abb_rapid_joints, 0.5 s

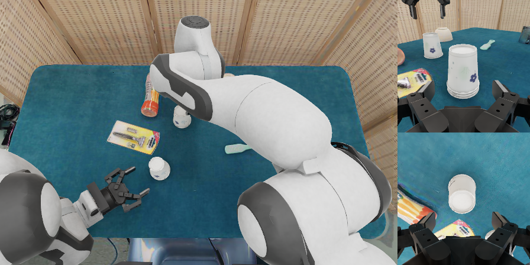R joints 10 40 15 -86 3 119 26, 627 48 137, -15 16 -97, -77 -64 2, 85. L joints -9 26 29 -161 -111 93 134, 370 180 61, 60 -75 -28, -78 -62 1, 84. Camera 220 -22 889, 37 0 -93, 2 -100 0
T_ROB_R: MoveAbsJ [10.0,39.6,15.0,-85.6,2.8,119.4,26.3], vmax, fine, tool0;
T_ROB_R: g_MoveTo 84.7;
T_ROB_L: MoveAbsJ [-8.8,26.5,28.6,-161.0,-110.8,93.0,134.1], vmax, fine, tool0;
T_ROB_L: g_MoveTo 84.4;

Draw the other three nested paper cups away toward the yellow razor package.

T_ROB_R: MoveAbsJ [10.1,40.0,15.0,-84.9,2.6,119.2,26.3], vmax, fine, tool0;
T_ROB_R: g_MoveTo 84.8;
T_ROB_L: MoveAbsJ [-8.8,26.6,28.6,-160.9,-110.8,93.0,134.1], vmax, fine, tool0;
T_ROB_L: g_MoveTo 84.5;
